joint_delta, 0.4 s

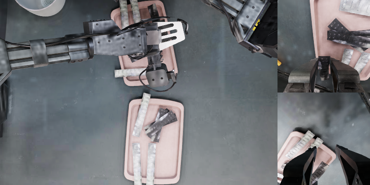R joints -30 54 -58 -1 90 9, 299 32 72, 3 3 -100, 77 -64 0, 34. L joints 15 30 -5 20 50 79, 189 -31 50, 31 -19 -93, -20 95 -26, 19. Camera -8 -11 854, 5 3 -100, 2 -100 -3

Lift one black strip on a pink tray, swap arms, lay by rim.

R499509481502506493499 L499526511510471483495
